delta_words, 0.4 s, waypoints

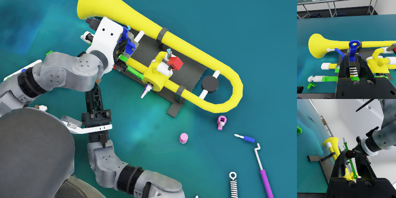R -131 813 348, -14 -34 93, 42 -87 -26, 19. L -59 787 454, 42 50 76, 86 4 -51, 12. Camera 949, 0 93 36, 100 0 0

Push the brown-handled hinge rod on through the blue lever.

R right 4 away 6 tipnear 8 tipright 13 close 19 L up 1 away 1 tipaway 0 close 12
